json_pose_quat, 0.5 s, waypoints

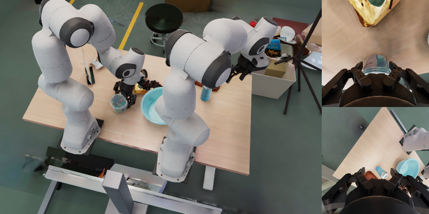R 349 -434 219, -24 20 -95, -63 71 31, 85. L 184 107 28, -39 21 -90, -47 -88 -1, 85. Camera -536 -319 1303, 50 14 -85, 28 -96 0
{"right": {"position": [0.349, -0.434, 0.219], "rotation": [0.080, 0.356, -0.921, -0.137], "gripper": 0.085}, "left": {"position": [0.184, 0.107, 0.028], "rotation": [0.058, -0.945, 0.238, 0.219], "gripper": 0.085}}

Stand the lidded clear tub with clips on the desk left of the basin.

{"right": {"position": [0.350, -0.434, 0.219]}, "left": {"position": [0.206, 0.094, 0.088], "rotation": [0.057, -0.944, 0.238, 0.219]}}
